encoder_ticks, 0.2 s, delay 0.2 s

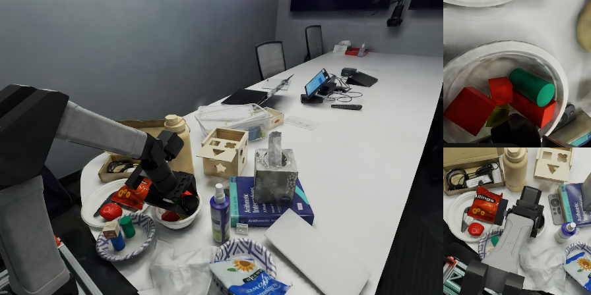R joints 14 100 58 -29 1 -92, 370 41 68, 31 6 -95, 91 26 32, 66. Camera 60 -347 558, 65 55 -52, 63 -78 -3
2202,3188,2712,1713,2059,998,66

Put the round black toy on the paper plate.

2200,3189,2709,1714,2045,996,66
